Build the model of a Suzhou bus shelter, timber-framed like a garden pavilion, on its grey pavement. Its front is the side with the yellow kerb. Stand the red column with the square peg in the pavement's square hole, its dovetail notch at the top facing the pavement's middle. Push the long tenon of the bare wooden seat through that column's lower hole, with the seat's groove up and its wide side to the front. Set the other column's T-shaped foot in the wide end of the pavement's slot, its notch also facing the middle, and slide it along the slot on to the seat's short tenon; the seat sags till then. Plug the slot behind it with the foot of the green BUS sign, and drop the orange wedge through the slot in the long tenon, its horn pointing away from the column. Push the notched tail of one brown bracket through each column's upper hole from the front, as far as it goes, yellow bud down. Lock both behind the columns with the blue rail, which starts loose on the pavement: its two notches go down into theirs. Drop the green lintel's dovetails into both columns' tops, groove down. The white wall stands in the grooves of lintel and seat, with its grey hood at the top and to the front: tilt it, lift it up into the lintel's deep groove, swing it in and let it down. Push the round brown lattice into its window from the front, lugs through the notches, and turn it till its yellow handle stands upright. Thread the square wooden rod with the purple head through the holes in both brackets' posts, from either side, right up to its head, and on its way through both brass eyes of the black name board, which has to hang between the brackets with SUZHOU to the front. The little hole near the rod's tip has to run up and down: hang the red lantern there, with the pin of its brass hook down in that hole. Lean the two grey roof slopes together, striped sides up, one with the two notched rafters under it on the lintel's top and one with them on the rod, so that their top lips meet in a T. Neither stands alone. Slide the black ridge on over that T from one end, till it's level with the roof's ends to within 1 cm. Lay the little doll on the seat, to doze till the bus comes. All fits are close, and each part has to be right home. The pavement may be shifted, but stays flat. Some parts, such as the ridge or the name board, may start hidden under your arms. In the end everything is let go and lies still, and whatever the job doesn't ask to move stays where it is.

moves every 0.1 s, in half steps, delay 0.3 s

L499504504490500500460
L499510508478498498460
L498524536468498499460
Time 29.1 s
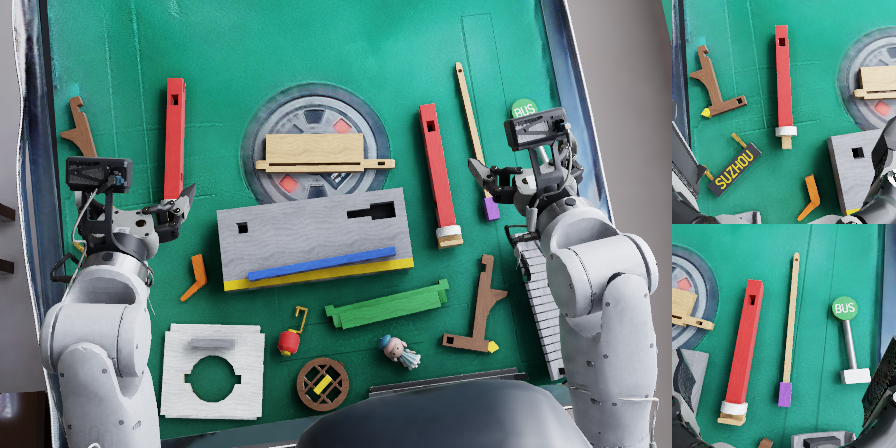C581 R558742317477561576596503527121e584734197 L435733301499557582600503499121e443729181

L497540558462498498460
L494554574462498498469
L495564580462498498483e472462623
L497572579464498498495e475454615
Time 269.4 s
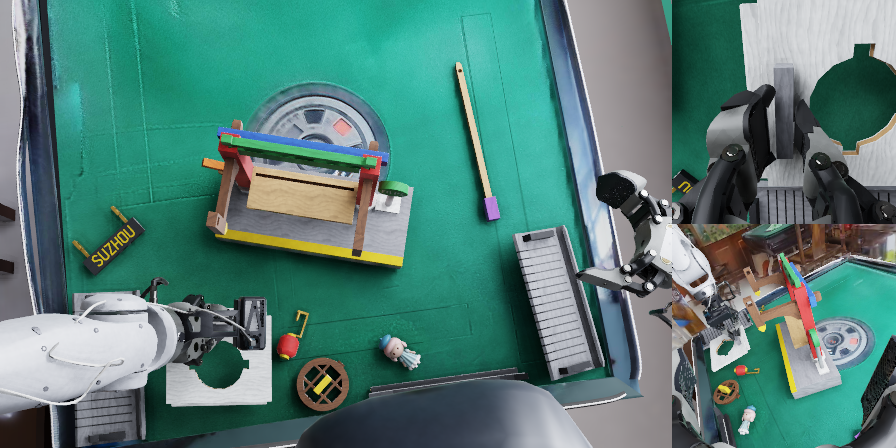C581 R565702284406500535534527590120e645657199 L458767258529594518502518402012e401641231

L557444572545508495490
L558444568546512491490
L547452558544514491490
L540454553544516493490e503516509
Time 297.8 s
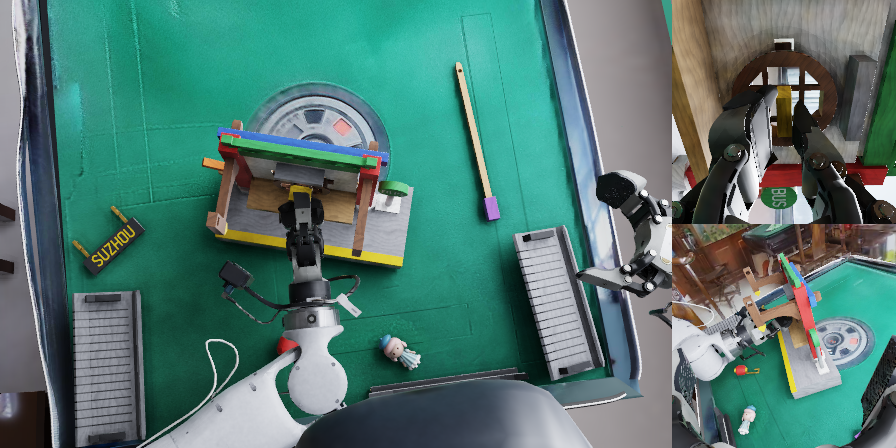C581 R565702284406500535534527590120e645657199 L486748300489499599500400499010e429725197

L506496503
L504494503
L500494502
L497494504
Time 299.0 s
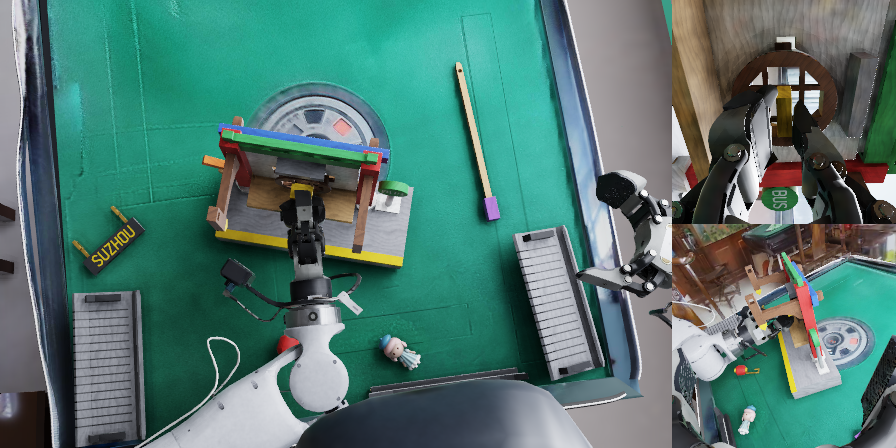C581 R565702284406500535534527590120e645657199 L486748301489499599500400499010e429725197

L499498506
L499498506
L497498504
L497498504
L499498504
L499498504
L497498504
L496498499
L497498493
L496496489
L496498487
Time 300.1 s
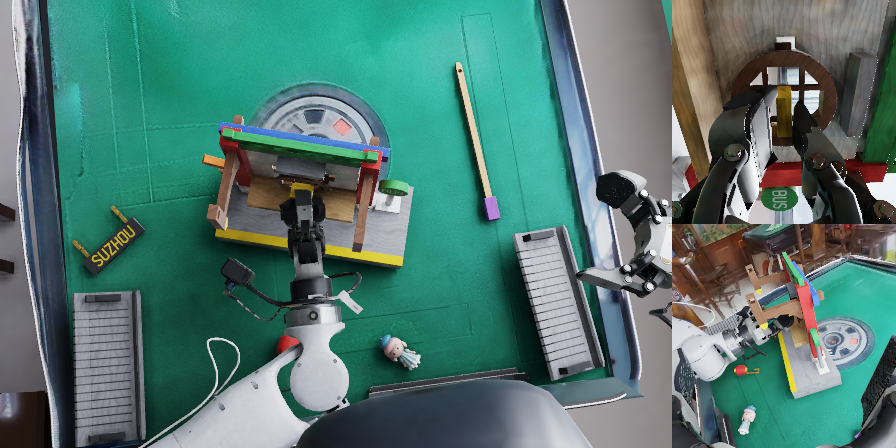C581 R565702284406500535534527590120e645657199 L486748301489499599500400499010e429725197

L497500491
L499500496
hold
hold
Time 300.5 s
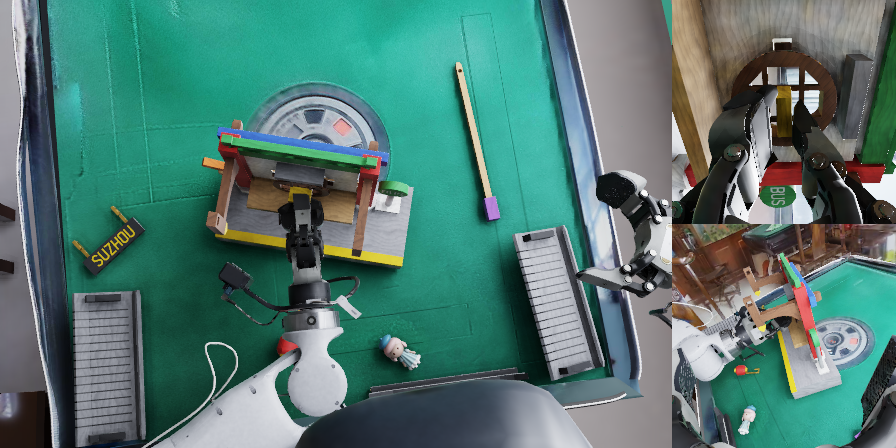C581 R565702284406500535534527590120e645657199 L486748299489499599500400499010e429725196

hold
L498502498502500502492
hold
L500504502
L499502504
L501500506
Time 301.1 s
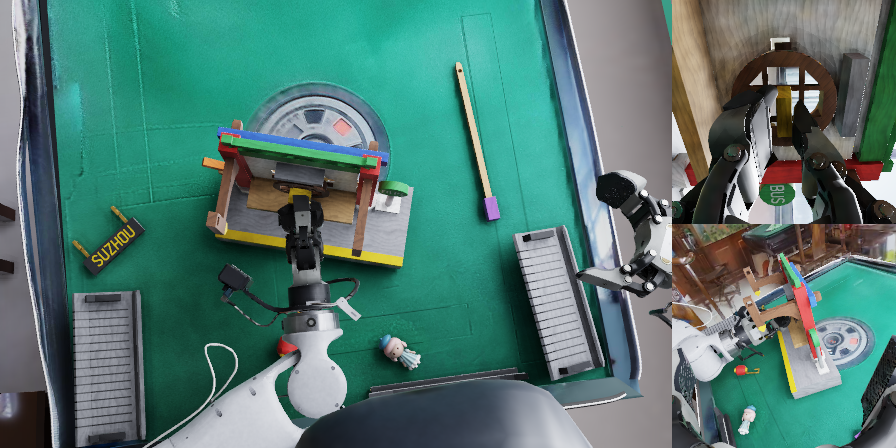C581 R565702284406500535534527590120e645657199 L486747299489498599501400498010e429725196

L503498509
L499496508
L495496507
L497500506
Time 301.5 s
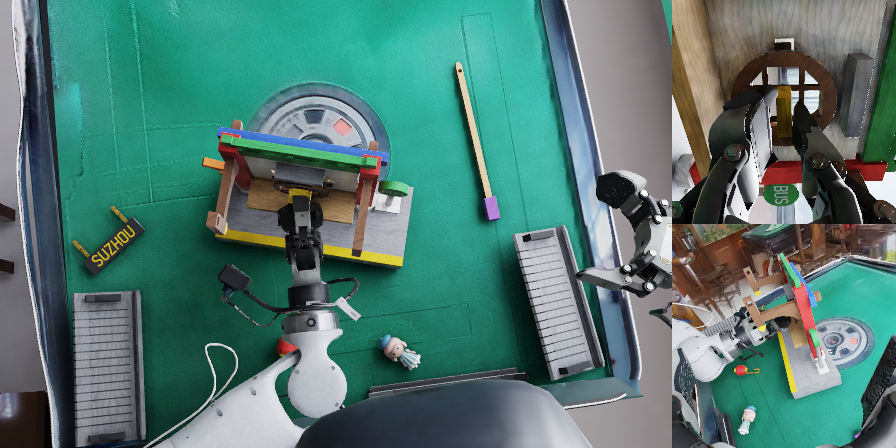C581 R565702284406500535534527590120e645657199 L486748299489498599501400498010e429725196

L499500506
L501502504
L506500503
L508496503
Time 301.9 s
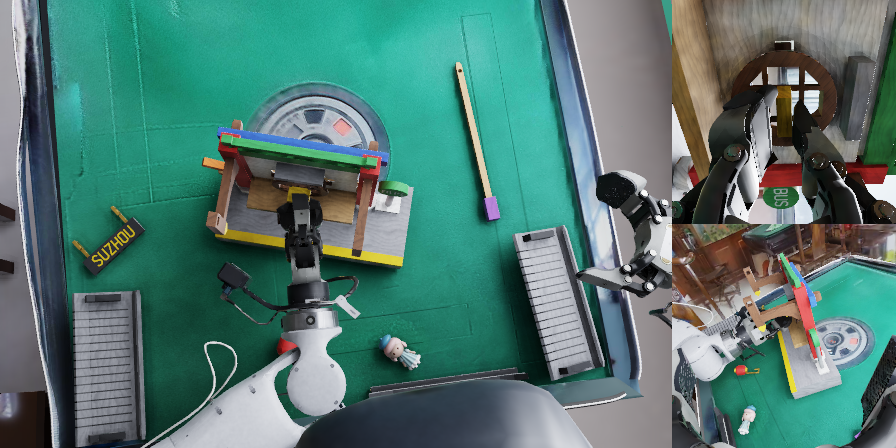C581 R565702284406500535534527590120e645657199 L485748300489498599501400498010e429725196

L506494503
L502494502
L501492504
L499492504
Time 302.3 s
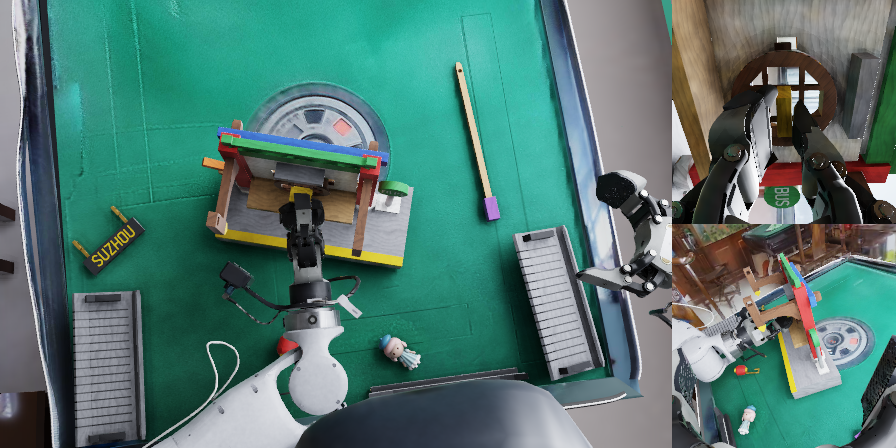C581 R565702284406500535534527590120e645657199 L486748300489498599501400498010e429726196

L495492505
L493496505
L493500505
L499500504
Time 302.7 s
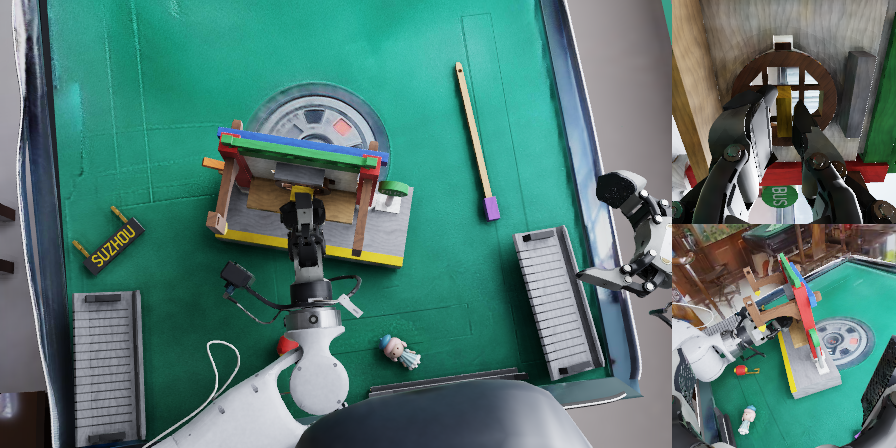C581 R565702284406500535534527590120e645657199 L486748300489498599501400498010e429725196

L501500504
L503498509
L502498512
L500498510
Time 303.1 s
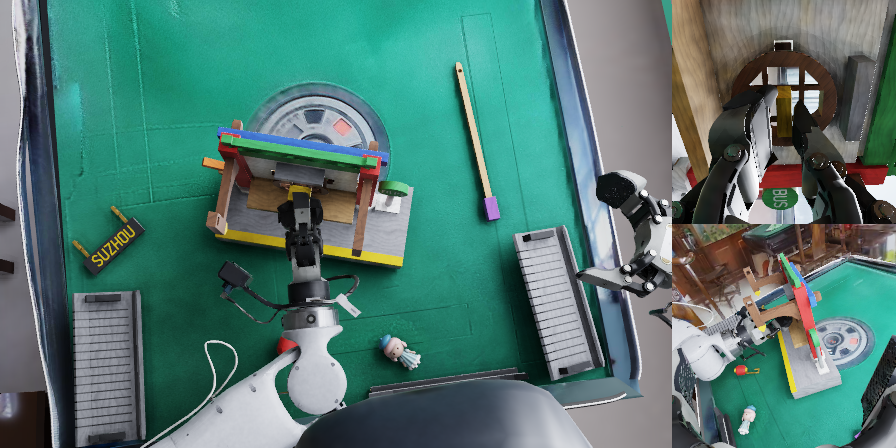C581 R565702284406500535534527590120e645657199 L486748300489498599501400498010e429725196

L501498506
L501498506
L501498506
L501498506
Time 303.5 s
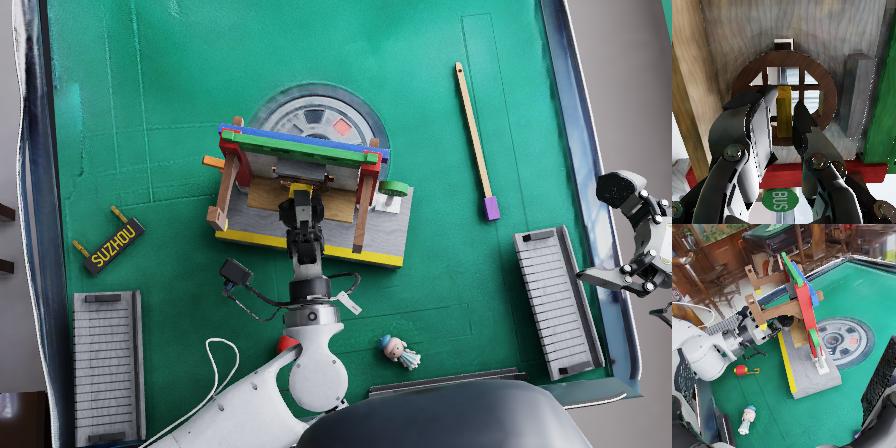C581 R565702284406500535534527590120e645657199 L486748301489498599501400498010e429725197

L501498506
L501498506
L501498506
L501498506
L501498506
L501498506
L499498506
L499498506
L501498504
L499498504502502500492
L499496504
L499498504504500501492
L500496502
L500498502502500498492
hold
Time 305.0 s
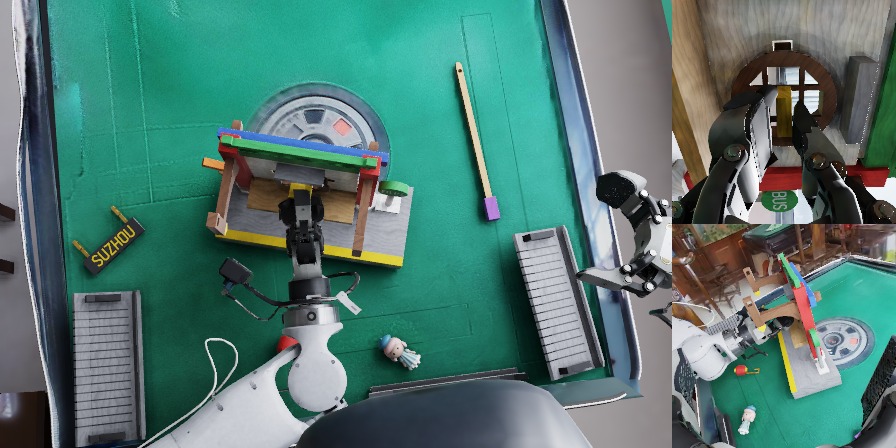C581 R565702284406500535534527590120e645657199 L486748301489497599501400497010e429725197

L502498502
L502500502
hold
hold
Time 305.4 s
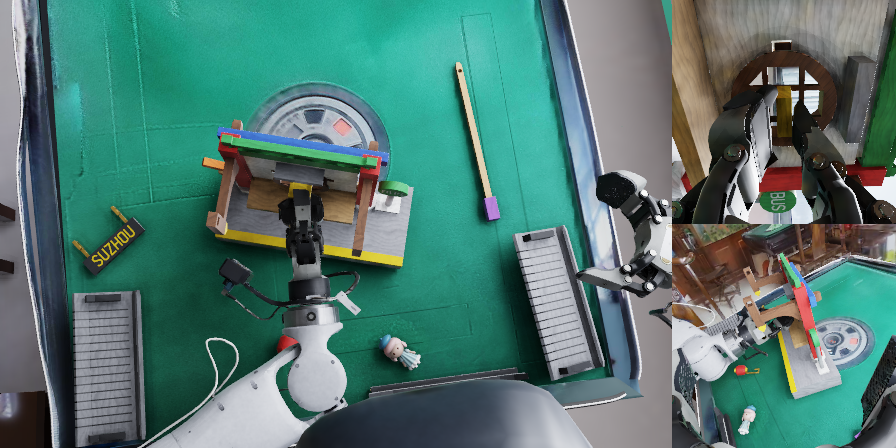C581 R565702284406500535534527590120e645657199 L486747301489496599500400496010e430725197

L501498504
L501500504498500502492
hold
hold
L500498502
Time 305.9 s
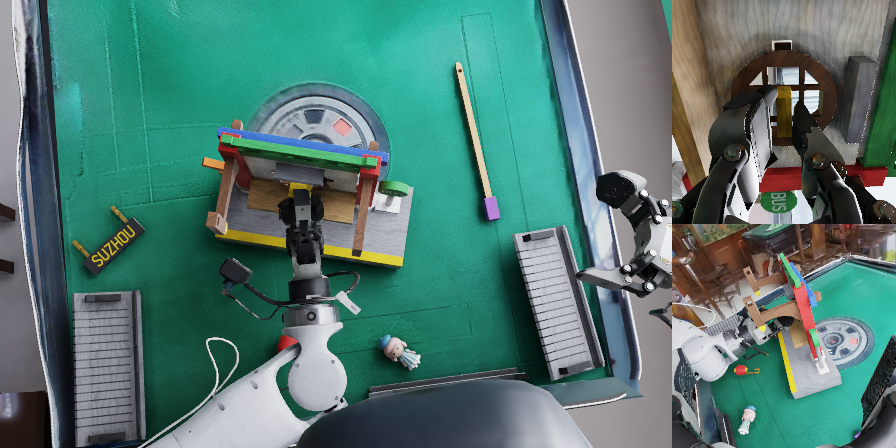C581 R565702284406500535534527590120e645657199 L486748301489496599501400496010e430725197

L502498502
L502498502498500500492
hold
hold
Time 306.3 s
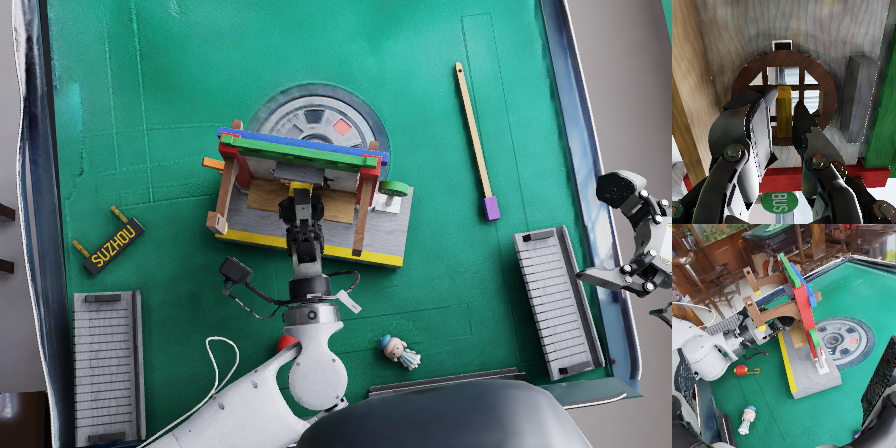C581 R565702284406500535534527590120e645657199 L486748301489497599501400497010e430725197

hold
hold
L501498506
L501498508498500500492
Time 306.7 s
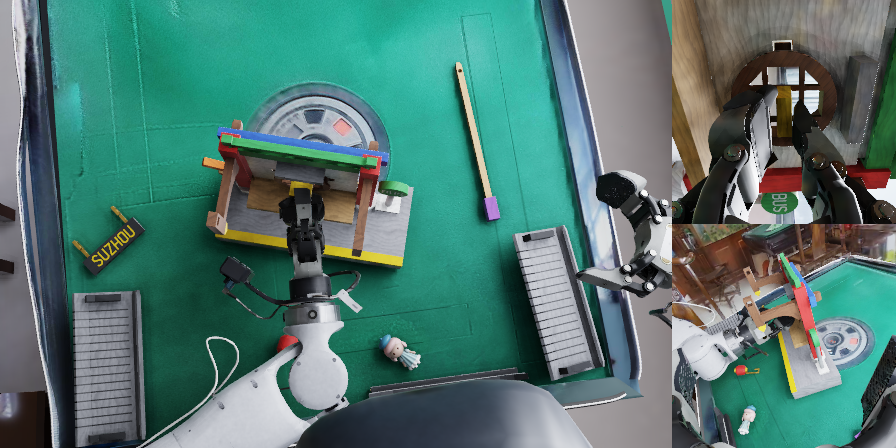C581 R565702284406500535534527590120e645657199 L486748302489498599501400498010e430725197

L500500510496500501492
L500498510
L500498510496500499492
L500500510
L501500506496500487492
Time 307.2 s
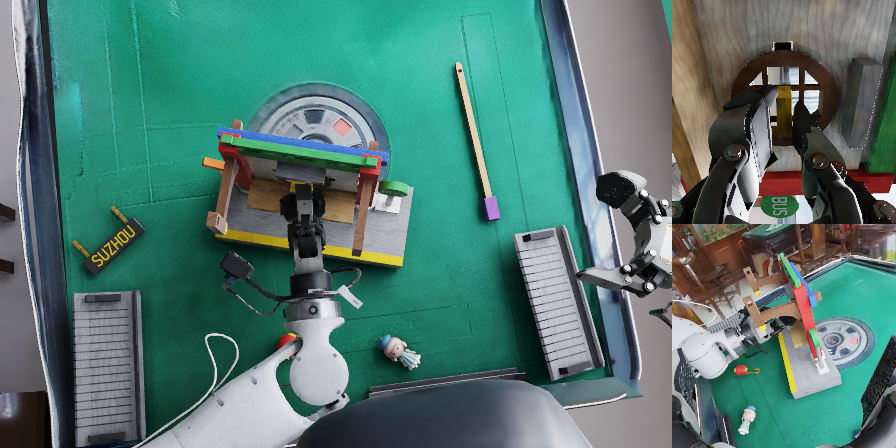C581 R565702284406500535534527590120e645657199 L487748303489500599501400500010e430725198

L500500502494500475492
L500500500495500469492
L498500500495498469492
L500500500495498469492
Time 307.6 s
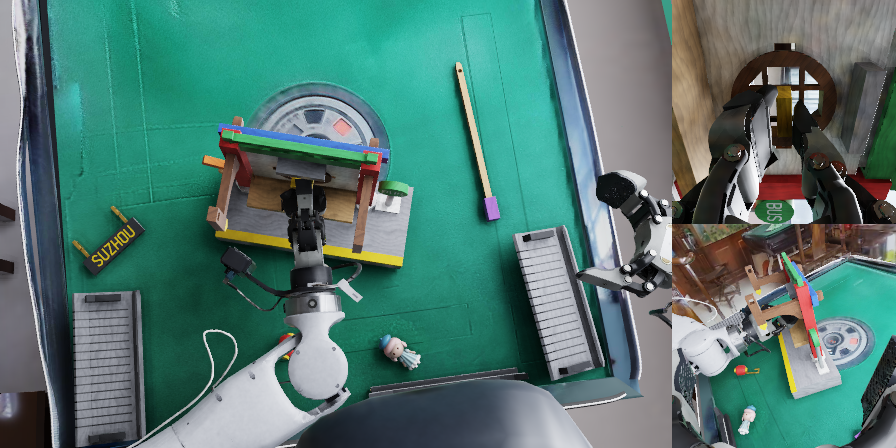C581 R565702284406500535534527590120e645657199 L487747305490505599489401504010e430725198

L500500500495498467492
L500500500495498467492e508506477
L500500502495500469492e508506475
L498500500495500467492
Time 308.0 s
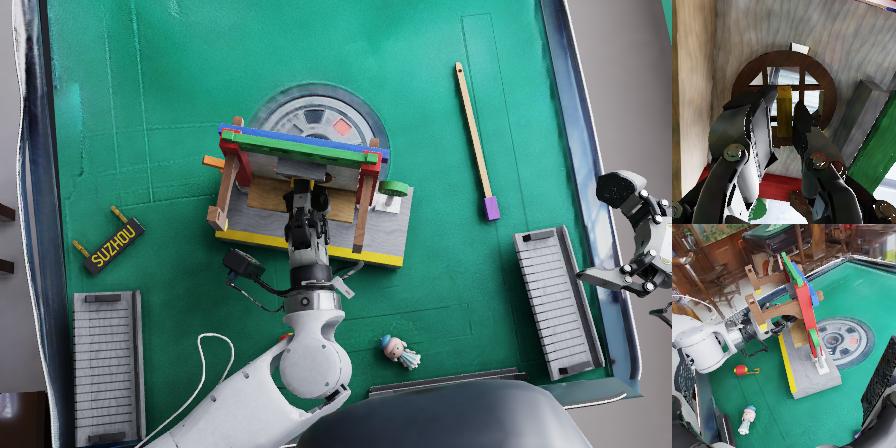C581 R565702284406500535534527590120e645657199 L487747305491510599469405507010e430726196

L498500498494498465492
L498500498494498463492
L498500498496498463492
L498500498496500465492
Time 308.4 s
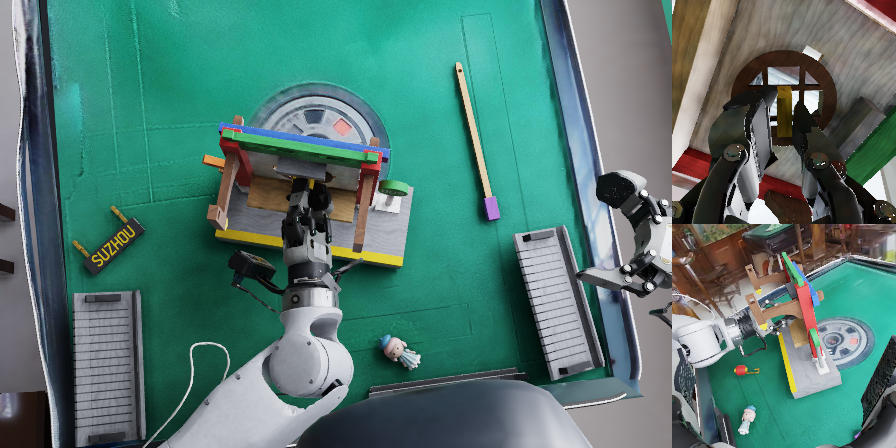C581 R565702284406500535534527590120e645657199 L487747305494517598444418511010e431727192

L498500498496500463492
L498500498496498463492
L498500498494498465492e508504473
L498500498494500465492e509504471
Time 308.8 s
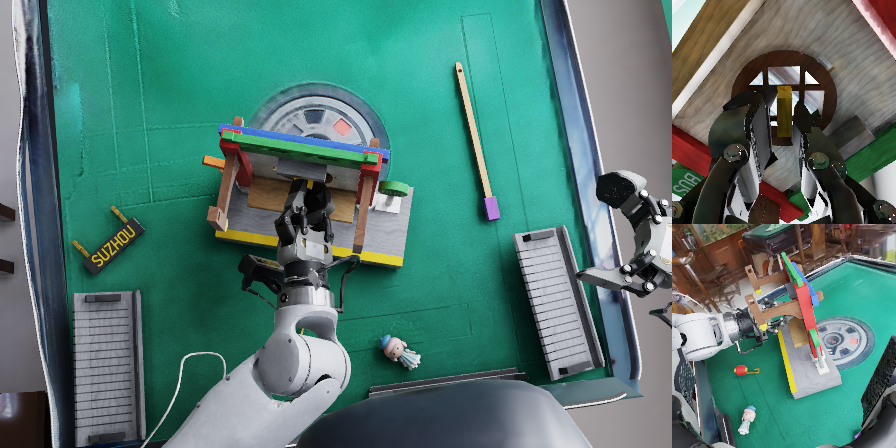C581 R565702284406500535534527590120e645657199 L487747304498521598426434513010e430727189

L497500495494498463492
L497502495496498463492
L498502498496498463492
L496502497494498465492
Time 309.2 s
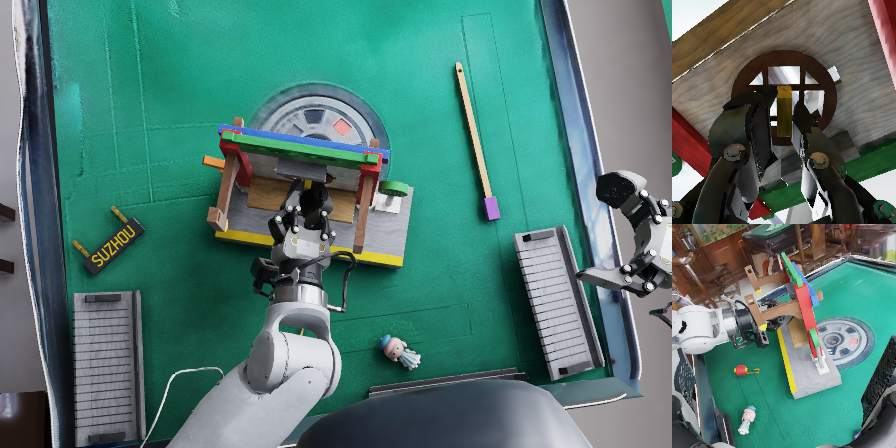C581 R565702284406500535534527590120e645657199 L487747304505525597410460515010e431727184

L498500498494498465492
L498500498494498463492
L496500497496498463492
L496502497497500479492
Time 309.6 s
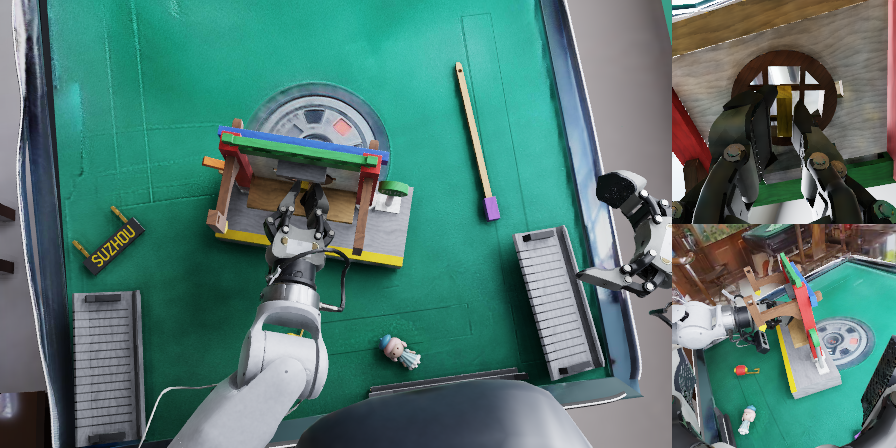C581 R565702284406500535534527590120e645657199 L487747304510526596403483515010e432727181

L496502497
Le509502493
Le509502493
hold
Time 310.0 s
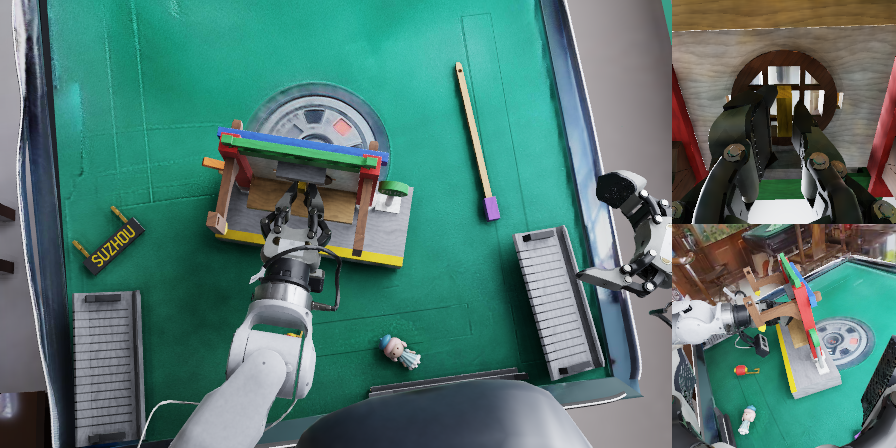C581 R565702284406500535534527590120e645657199 L487747304515526595401499515010e433727178

hold
hold
L500502498500498500518
L500502498500500500518
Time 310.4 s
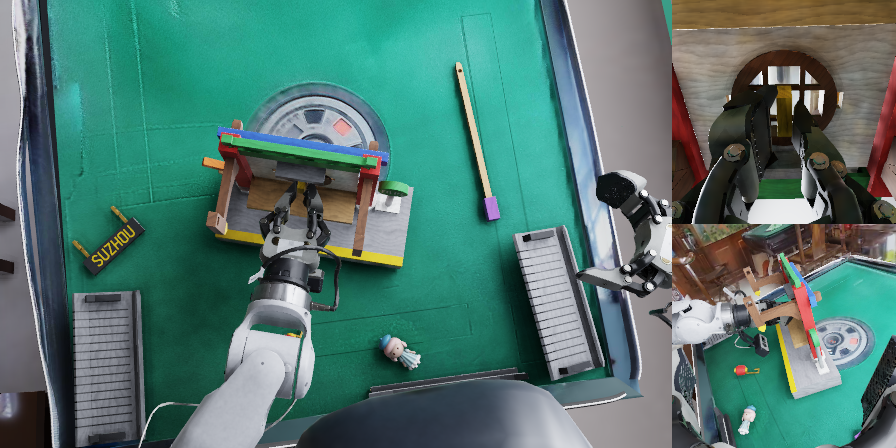C581 R565702284406500535534527590120e645657199 L486747304514526595401499515011e434727177

L500502500500500500514
hold
hold
hold
hold
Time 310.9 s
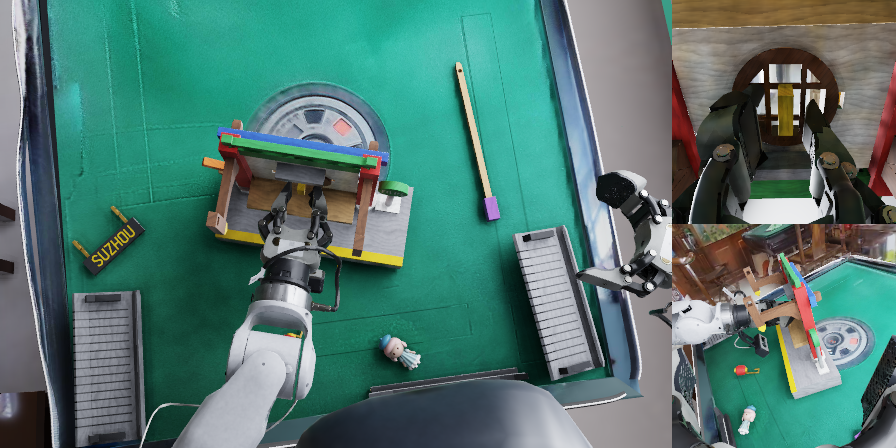C581 R565702284406500535534527590120e645657199 L487747304515526595401499515026e434727176

L497498481
L495494469
L498494465
L499494471
L500494476
L499496480
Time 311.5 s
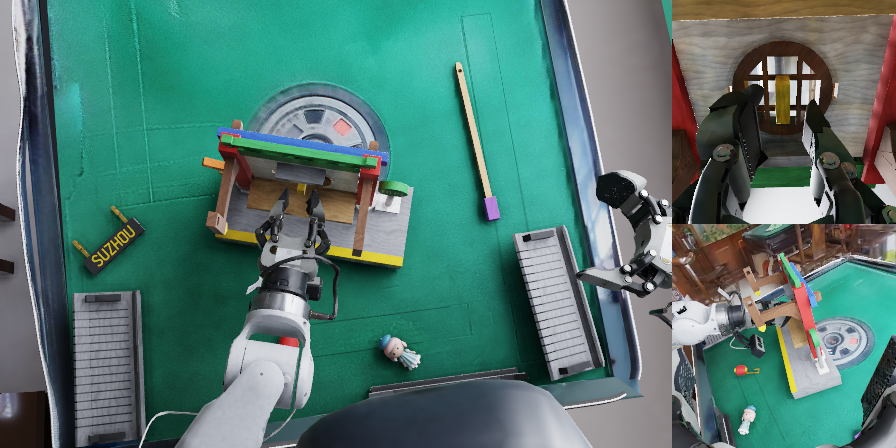C581 R565702284406500535534527590120e645657199 L486746299514526596401499515026e433726174

L501498482
L501498484
L501496484
L499496484
